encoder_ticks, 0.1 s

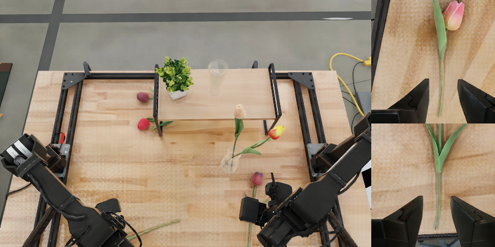R joints 44 93 77 -67 7 145, -198 -210 136, 3 17 -99, -22 -96 -17, 27. L joints -43 110 97 -76 -1 117, -245 185 134, 1 -3 -100, 94 35 0, 27. Camera -300 10 1014, 42 0 -91, 0 -100 0
2550,3111,2922,1282,2129,3697,27,1562,3303,3147,1184,2039,3383,27

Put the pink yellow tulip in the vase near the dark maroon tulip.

2556,3149,2876,1365,2129,3691,26,1534,3289,3034,1310,1975,3356,26
